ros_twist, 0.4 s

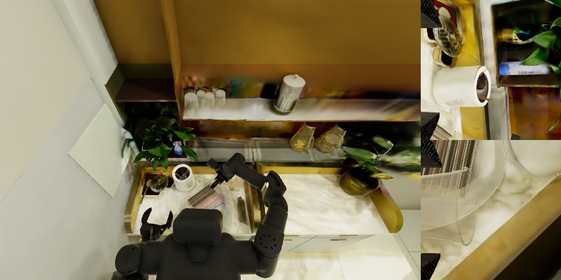R 506 -87 46, 19 21 -96, 75 -66 1, 105. L 273 232 196, 96 -14 -24, -15 -99 -3, 105. Camera -99 -36 1255, 63 -1 -77, -1 -100 0

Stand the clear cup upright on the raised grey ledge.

right_twist: {linear: {x: 0.002, y: -0.003, z: -0.002}, angular: {x: 0.00, y: -0.01, z: 0.00}}
right_gripper: {position: 0.061}
left_twist: {linear: {x: 0.000, y: 0.000, z: 0.000}, angular: {x: 0.00, y: 0.00, z: 0.00}}
left_gripper: {position: 0.105}
